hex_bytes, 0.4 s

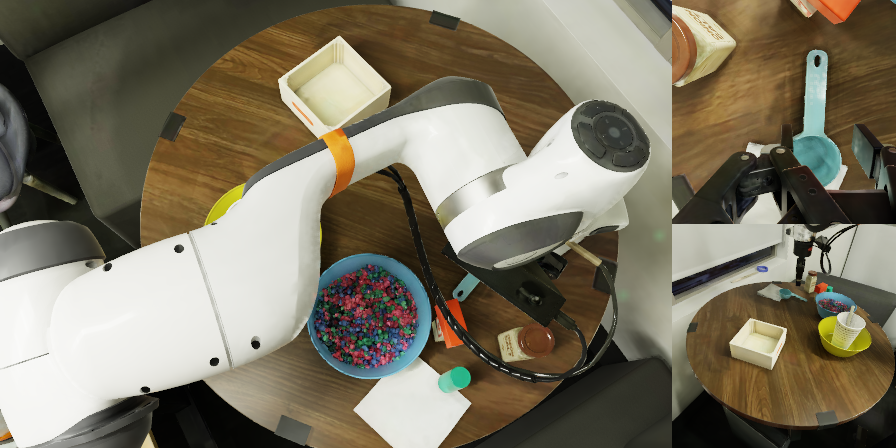R 221 735 187, 0 100 -5, -78 3 62, 48. Camera 827, 0 95 31, 100 0 0

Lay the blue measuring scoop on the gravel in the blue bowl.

7F47F38457D47EC83873E
